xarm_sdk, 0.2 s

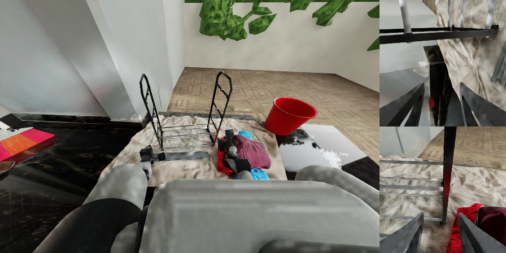R 509 -147 199, 92 18 -36, 19 -98 0, 43. L 454 331 143, 93 13 -34, -34 -4 -94, 44. Base. Camera 62 61 758, 70 1 -71, 2 -100 1
right.set_servo_cartesian([509.0, -146.7, 199.3, -179.2, -69.2, 10.1])
right.set_gripper_position(410)
left.set_servo_cartesian([453.6, 330.9, 142.7, -109.7, 0.2, -82.1])
left.set_gripper_position(416)
base.move(0.0, 0.0, 0.0)

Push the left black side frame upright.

finish()
